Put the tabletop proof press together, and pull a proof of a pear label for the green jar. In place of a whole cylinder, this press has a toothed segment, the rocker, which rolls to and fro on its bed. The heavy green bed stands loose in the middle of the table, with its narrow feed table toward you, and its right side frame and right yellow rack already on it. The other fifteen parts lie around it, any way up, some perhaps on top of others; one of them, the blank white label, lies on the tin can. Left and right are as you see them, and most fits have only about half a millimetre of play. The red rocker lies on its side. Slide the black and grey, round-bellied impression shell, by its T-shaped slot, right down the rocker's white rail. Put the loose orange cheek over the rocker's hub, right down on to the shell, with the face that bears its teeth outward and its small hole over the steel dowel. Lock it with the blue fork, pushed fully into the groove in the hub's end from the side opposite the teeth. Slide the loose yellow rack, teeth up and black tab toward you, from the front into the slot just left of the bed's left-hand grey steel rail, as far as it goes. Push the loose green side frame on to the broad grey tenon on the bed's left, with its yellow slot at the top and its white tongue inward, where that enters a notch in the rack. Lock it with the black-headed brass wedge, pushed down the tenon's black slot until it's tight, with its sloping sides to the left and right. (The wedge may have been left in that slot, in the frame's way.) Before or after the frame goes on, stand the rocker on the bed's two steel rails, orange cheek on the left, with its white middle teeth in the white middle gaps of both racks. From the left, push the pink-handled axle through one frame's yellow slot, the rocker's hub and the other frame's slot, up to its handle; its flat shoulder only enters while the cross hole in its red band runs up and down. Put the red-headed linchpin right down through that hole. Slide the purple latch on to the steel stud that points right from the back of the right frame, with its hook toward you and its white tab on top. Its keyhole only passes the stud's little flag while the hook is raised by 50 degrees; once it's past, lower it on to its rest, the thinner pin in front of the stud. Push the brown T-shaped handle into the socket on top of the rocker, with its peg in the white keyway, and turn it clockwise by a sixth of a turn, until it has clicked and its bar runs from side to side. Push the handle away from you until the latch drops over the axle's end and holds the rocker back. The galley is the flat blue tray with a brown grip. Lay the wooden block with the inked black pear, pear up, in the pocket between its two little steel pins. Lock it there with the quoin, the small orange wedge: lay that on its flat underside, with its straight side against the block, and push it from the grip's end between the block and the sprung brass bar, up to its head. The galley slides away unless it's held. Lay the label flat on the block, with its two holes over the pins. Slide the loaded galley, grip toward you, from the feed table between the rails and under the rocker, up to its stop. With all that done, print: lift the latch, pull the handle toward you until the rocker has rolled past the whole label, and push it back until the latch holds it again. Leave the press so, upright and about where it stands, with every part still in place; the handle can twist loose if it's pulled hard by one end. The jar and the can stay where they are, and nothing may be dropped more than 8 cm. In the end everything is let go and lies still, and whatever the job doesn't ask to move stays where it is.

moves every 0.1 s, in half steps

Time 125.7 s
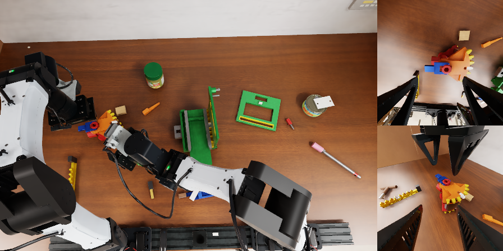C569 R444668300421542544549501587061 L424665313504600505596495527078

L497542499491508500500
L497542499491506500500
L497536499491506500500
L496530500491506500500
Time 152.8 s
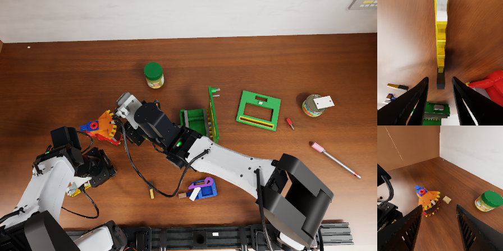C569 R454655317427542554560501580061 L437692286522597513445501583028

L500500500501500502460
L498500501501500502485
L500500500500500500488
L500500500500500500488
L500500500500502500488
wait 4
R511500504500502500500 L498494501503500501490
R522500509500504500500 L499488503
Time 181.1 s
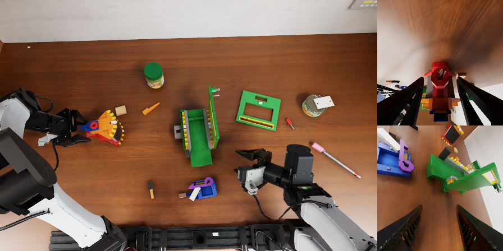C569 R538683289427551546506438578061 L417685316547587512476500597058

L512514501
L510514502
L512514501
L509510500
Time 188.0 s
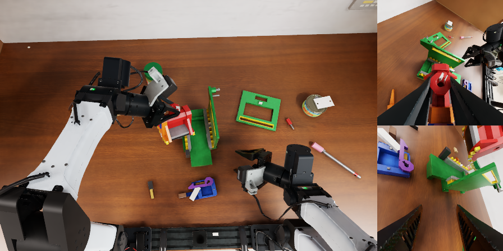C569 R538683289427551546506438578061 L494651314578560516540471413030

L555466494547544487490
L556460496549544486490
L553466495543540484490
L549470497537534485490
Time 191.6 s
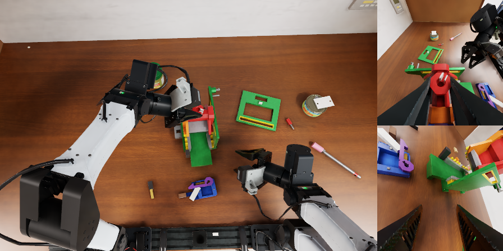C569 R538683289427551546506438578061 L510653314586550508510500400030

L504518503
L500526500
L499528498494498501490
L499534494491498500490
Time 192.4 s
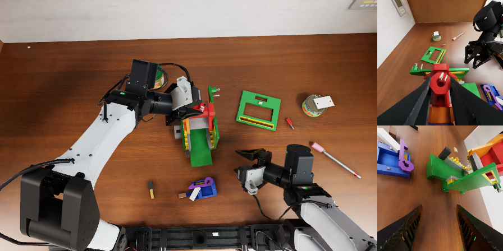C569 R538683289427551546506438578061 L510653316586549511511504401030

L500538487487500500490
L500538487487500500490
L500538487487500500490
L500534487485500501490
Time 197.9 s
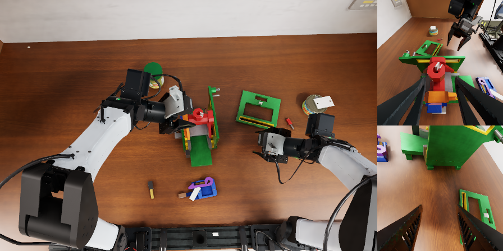C569 R557684305432564535519470593061 L504660312586550508511498401051

R551488560484506503500 L477454502515502495500
R555492560477508502500 L483458501514502496500
R553496557480508500500 L485458505514502496500
R547502553482508500500 L488458508514500496500
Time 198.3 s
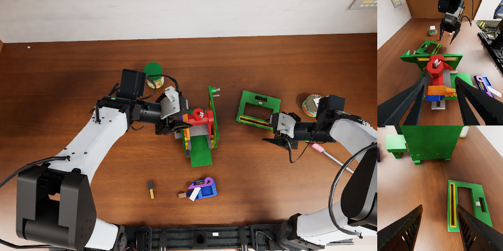C569 R565683315432567529525484595061 L502660311586550507510498400051

R538506544482508500500 L491456509514500496500
R534508539482508500500 L494456510514500496500
R528508531484506499500 L494456510514500496500
R519510526487506500500 L494456510514498496500
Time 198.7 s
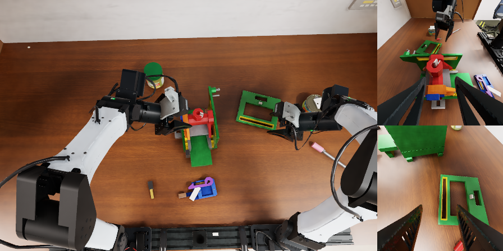C569 R569684321432569525527492596061 L502659311586550507509498400051

R513514523488506499500 L494456510514498496500
R509514518487506502500 L495462509511500495500
R506514517487506502500 L498474510507500497500
R504510514489504501500 L500490504
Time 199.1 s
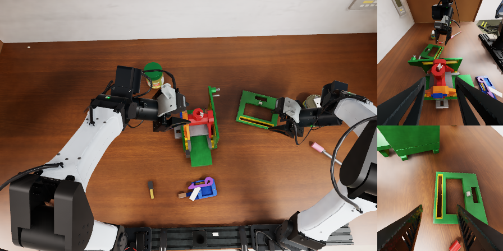C569 R571685324433570524529496596061 L501655312587548510510503401051

R500512509493504499500
R494514507494504501500
R492516506
R491514504
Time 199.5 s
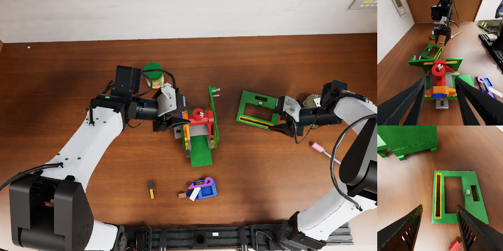C569 R571686324433570524531498595061 L501654312587548510510503401051

R492512502
R492510502
R494510501
R494510501
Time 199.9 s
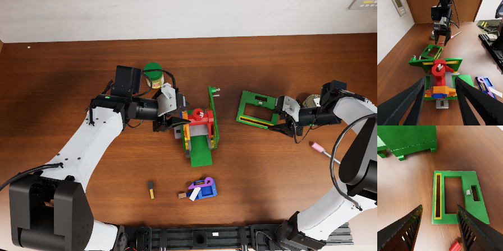C569 R571686324433570523531498595061 L501654312587548510510503401051

R494510501
R494508501
R496504500
hold
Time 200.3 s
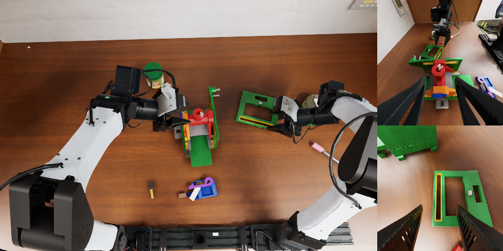C569 R570687324433570522531500595061 L501654312587548510510503401051

hold
hold
R490510502
R481520502498498501500
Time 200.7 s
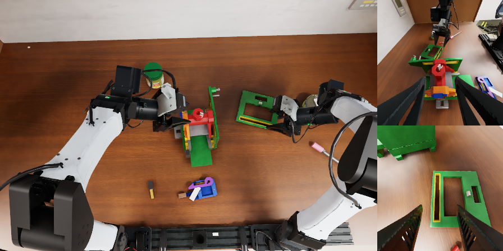C569 R570688326433570523531498595061 L501654312587548510510503401051

R473528499
R473530495493500503500
R479526492493500503500
R481522492493502503500
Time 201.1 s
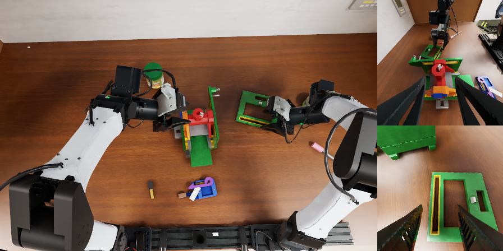C569 R566692327433571522530498595061 L501654312587548510510503401051

R487516491
R487514491
R488514493
R486516493
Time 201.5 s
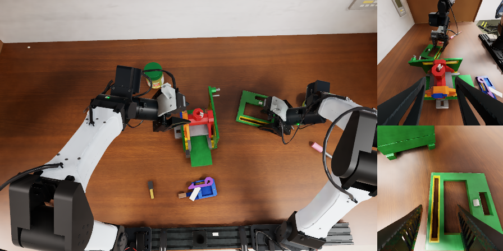C569 R565694327433571522530499595061 L501654312587548510510503401051

R487516491495500503500
R487514491493500503500
R491510491493500503500
R494506492
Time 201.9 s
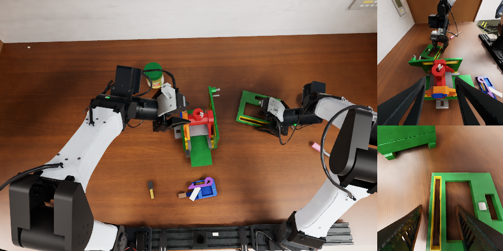C569 R563695327432571521530501595061 L501654312587548510510503401051

R497502493
R497500495
R497500495
R497500495
R498500496
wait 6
R499500498500500500460
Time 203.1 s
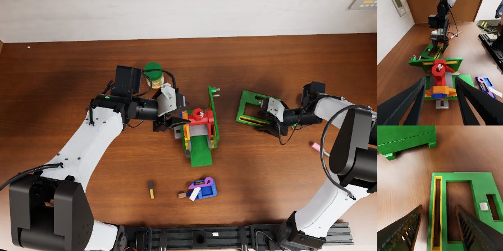C569 R563696327432570520530502595051 L501654312587548510510503401051

R499500498500500500460
R499500498500500500460
R500500500500500500470
R500500500500500500470
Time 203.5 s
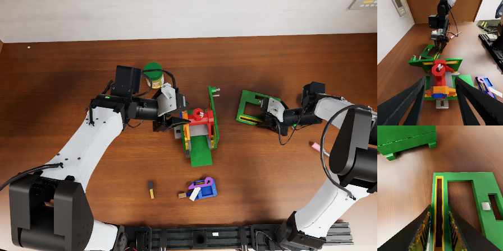C569 R563696327432570520530502595030 L501654312587548510510503401051

R500500500500500500470
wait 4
R500494500 L495494504504498498500
R500488500502500499490 L492490506505494496500
R498470501 L482478513508488489487
R497450504504500500490 L471474514507482486487
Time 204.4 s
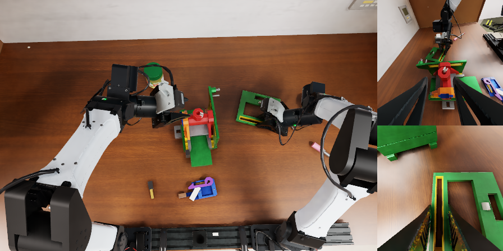C569 R563695326431570519530504595030 L500650316588544518514513402042

R487418506505502502490 L461472516506478480494
R479390517508504503490 L459468515504476476500
R471372527510506506490 L461472512500478476500
R470370534509508509490 L468478506495480476500
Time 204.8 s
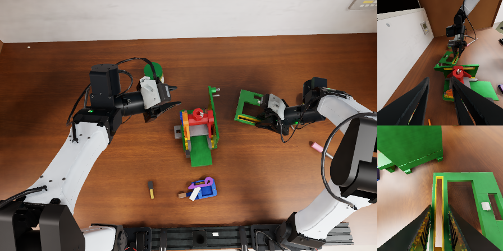C569 R559684323430570516532511594030 L494642322589530535528525407039

R469378532506510513490 L471484505493482477500
R466380527504510514490 L471490505492484477500
R464378526504510514490 L470490507492484479500
R461374525504510514490 L469490510492482479500
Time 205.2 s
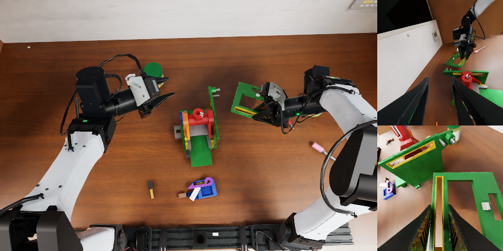C569 R553672324426566514535519592030 L490635325588517545539529413039

R460372523505510515490 L470490512492482479500
R459372521503510516490 L468490513494482478500
R460372519503510516490 L466492516494480478500
R459372517503510516490 L470498521491480480500
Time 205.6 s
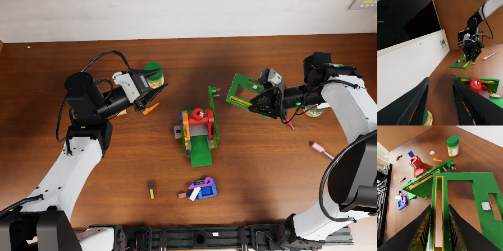C569 R547659325423562514537527589030 L487628328585504552548532418039

R459370515503510516490 L474500525491480482500
R459368513501508517490 L476502529491480482500
R459368511502508519490 L482514533489482485500
R458370509502510519490 L488526536485484487500
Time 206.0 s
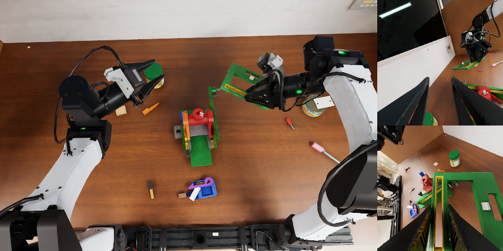C569 R541645327419557513539536585030 L485621330582495557555533423039

R456372505502510519490 L494532538484484490500
R452372501499510521490 L502532537485488492500
R446372499497512521490 L506528532488490493500
R454388495496510520490 L508526527489494496500
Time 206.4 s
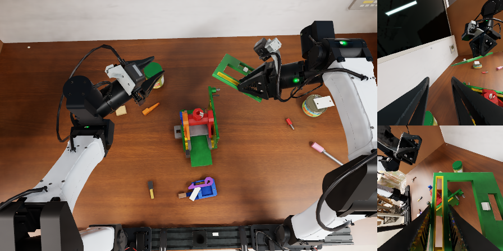C569 R533633327415552513540546580030 L485623333579494561560529425039

R445402497493512523490 L505524524490494498500
R437410499493514528490 L501520522492496497500
R427426490484516532490 L500520520492496497500
R424444479472516533490 L500518520492496497500
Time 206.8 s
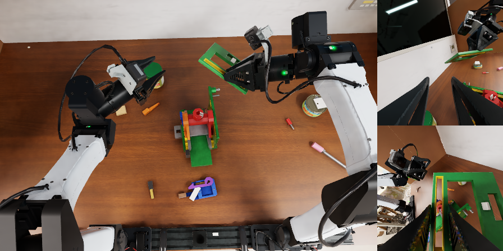C569 R523625330411541518539551577030 L485623334578495562561527425039

R427460477463516533490 L500516518493496499500
R430466478460516532490 L500512513
R434466478461516530490 L500506509
R443464478464514528490 L500504504
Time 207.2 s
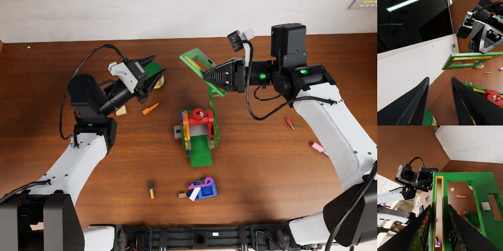C569 R510625328406529518534567566030 L485625336577496563562526426039

R457464483469514523490 L501504502
R468466489473514517490
R474466492480514514490
R479464497490512511490
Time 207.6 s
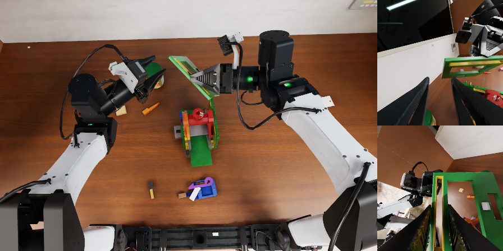C569 R503626327404523517529579554030 L485625336577496563562525426039

R484462499494512510490
R488462499497512508490
R494464501503510505490
R493462499505510506490
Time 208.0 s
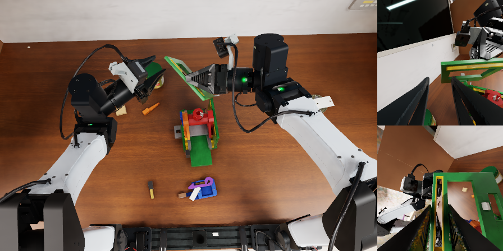C569 R500626326404521518527584548030 L485625336577496563562525426039

R491460500508510507490
R491462500505510506490
R496462500506510504490
R501460502511508504490
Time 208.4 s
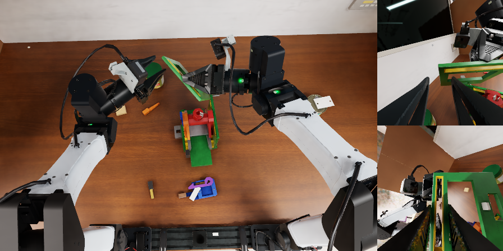C569 R498626326404520518526586544030 L485625336577496563562525426039

R504460503512508503490
R505460502514508502490
R505460502514506502490
R504460500514506502490
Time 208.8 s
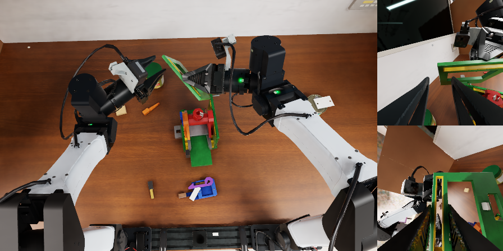C569 R498625326404520520527586544030 L485625336577496563562525426039

R503464501514506502490
R503474501510504502490
R501488502
hold
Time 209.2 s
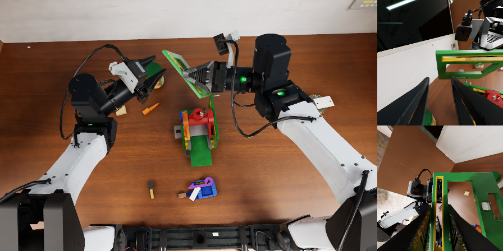C569 R499621326404518522527583548030 L485625336577496563562525426039

hold
hold
hold
L513502509
L526502518499502498500
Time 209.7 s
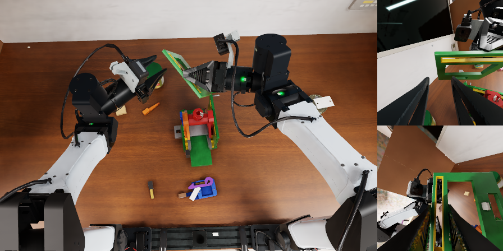C569 R499621326404518523527583548030 L487625336578496562561525425039

L522504518
L516506519
L513500518
L516498519
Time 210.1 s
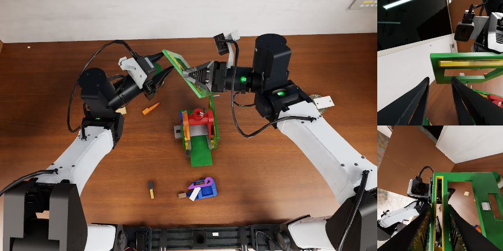C569 R499621326404518523527583548030 L491626339579496561560525424039

L514500516
L510502515
L509502514
L508502516
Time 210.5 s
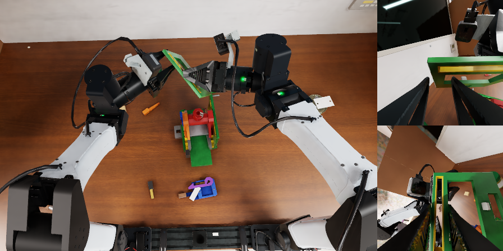C569 R499621326404518523527583548030 L493625341579496562560525424039

L510502515
L505502511
L502504508
L498504505
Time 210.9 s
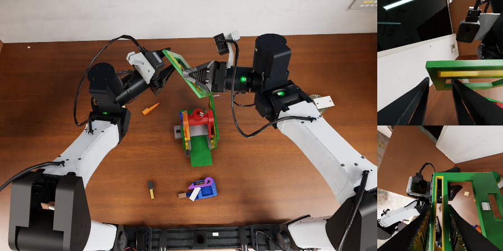C569 R499621326404518523527583548030 L494625342579496562561525425039

L498504505
L497504504
L497504504
L497504504
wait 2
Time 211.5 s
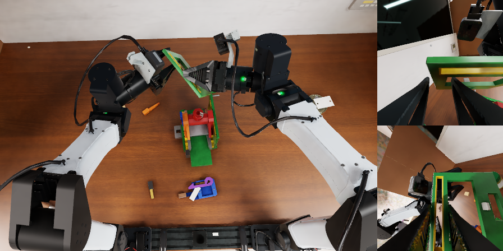C569 R499621326404518523527583548030 L494626343578496562561525425039

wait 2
L498496501
L496496500
L496494500
L496494500
L497492499
L499494498
L499496498
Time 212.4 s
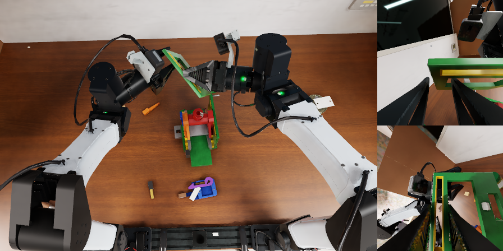C569 R499621326404518523527583548030 L494625343578496562561524425039

L499496498
L499496498
L499496498
L499496498
L499496498
L499496498
L499496498
L499496498
L499496498
L499496498
